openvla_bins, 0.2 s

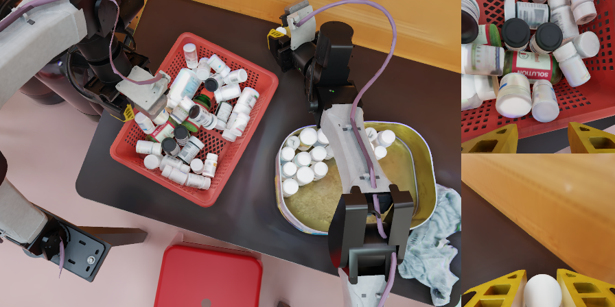R 107 -263 797, -45 -70 56, 87 -47 12, 22. L -174 -90 685, 18 51 84, -56 76 -34, 37. Camera 768, 1 -21 -98

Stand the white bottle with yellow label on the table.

128 128 129 128 128 128 49 129 133 132 134 127 128 98
